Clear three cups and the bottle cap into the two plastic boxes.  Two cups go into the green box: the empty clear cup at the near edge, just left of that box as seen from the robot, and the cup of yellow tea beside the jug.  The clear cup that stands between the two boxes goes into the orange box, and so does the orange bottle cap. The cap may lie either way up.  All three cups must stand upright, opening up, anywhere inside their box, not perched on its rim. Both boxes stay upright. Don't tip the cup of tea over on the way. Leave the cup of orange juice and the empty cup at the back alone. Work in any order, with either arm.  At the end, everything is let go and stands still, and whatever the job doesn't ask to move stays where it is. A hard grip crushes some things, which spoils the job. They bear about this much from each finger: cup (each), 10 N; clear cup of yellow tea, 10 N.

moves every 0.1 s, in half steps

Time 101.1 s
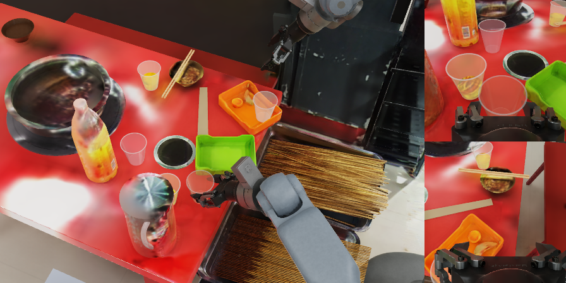C551 R540751529446583515526500597102e653635522 L494774435441564549564500577064e574720315

hold
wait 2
L500474500
L500450500
L501422529501502502500
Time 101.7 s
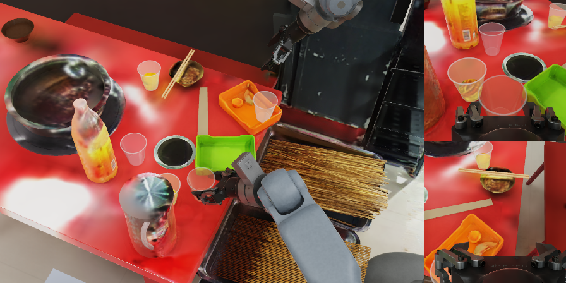C551 R540751529446583515526500597102e653635522 L494769435442565549564500577064e572719316

L508414558501504502500e458460532
L521444598503508501500e452466561
L522480615501510504500
L526510616498510501500
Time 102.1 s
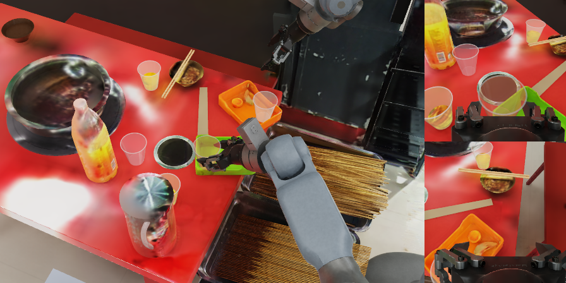C551 R540751529446583515526500597102e653635522 L499760455445564553568499573063e565715327

L519508607498508501500
L510502579e475474567
L507504555498502501500e475464546
L494502521
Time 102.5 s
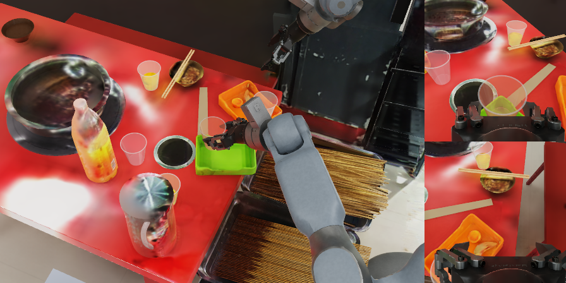C551 R540751529446583515526500597102e653635522 L502761470446564554571500571063e562712340

L496500508
L497502499
hold
hold
L498520501
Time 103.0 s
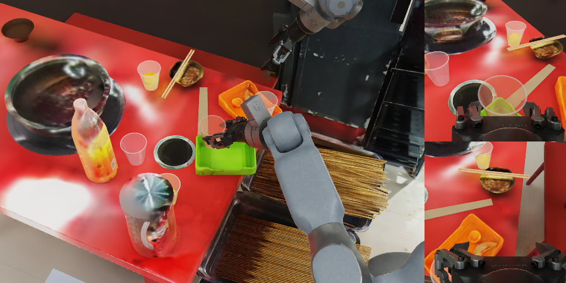C551 R540751529446583515526500597102e653635522 L501761470446564554571500571063e561712341

L497540499
L502552499
L504552499e497494503
L503538501e492486502
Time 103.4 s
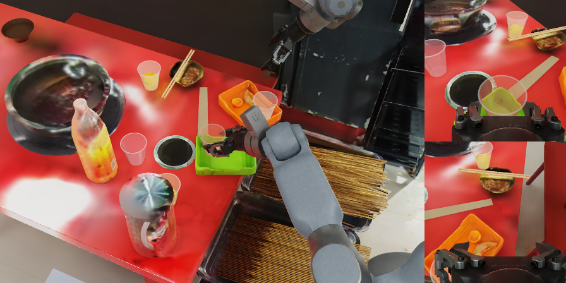C551 R540751529446583515526500597102e653635522 L502771470446565554571500571063e562712341

L497526499
L496512499
L501510502
L503506503500502500515
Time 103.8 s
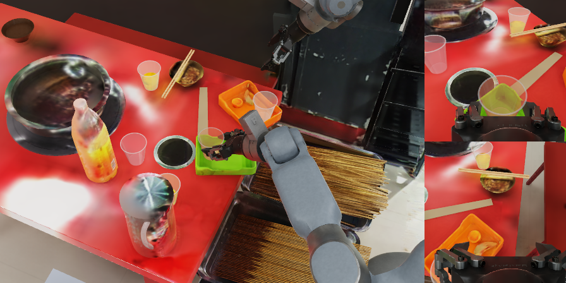C551 R540751529446583515526500597102e653635522 L501773470446564554571500571065e561711342

L503506503500502500515e492484501
L500502500500500500511e492484501
L497498499
hold
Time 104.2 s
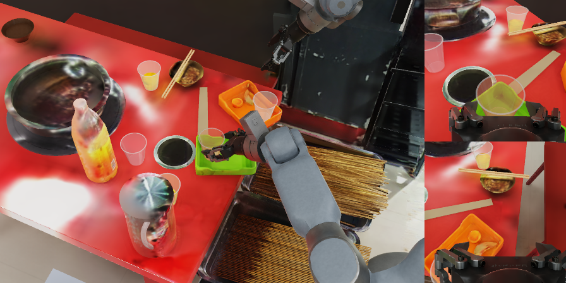C551 R540751529446583515526500597102e653635522 L502774470446565554571500570077e560710341

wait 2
L510482486
L522464476
L530440461502494499500
L533426452502490499500
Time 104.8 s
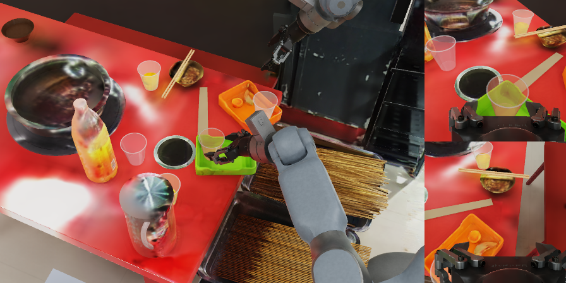C551 R540751529446583515526500597102e653635522 L504766462444565551567500574077e560709336

L504442446503476501500
L474462445503462501500
L462484445502458499500e501508516
L456492447502458499500e501510523
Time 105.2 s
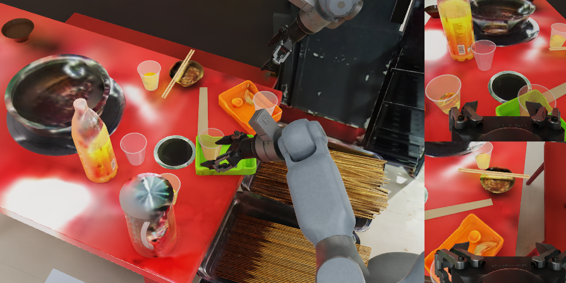C551 R540751529446583515526500597102e653635522 L498759449431564534545500589077e561710334

L450504442499456498500
L449514438499454498500
L452524440500456500500
L452530442500456500500
